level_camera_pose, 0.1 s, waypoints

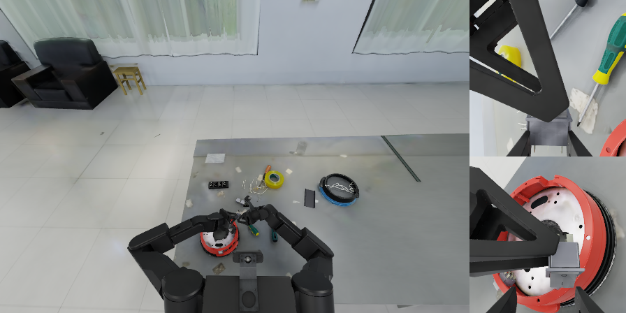R 11 988 477, -78 63 7, 51 57 65, 41. L -26 995 495, 72 51 46, -22 81 -55, 25. Camera 1158, -2 72 69, 100 2 0
R503747369422563507551557565041 L494749374572551546478581445025

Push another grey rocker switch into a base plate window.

R502748370423563506551557564042 L494749373572552546477580445000
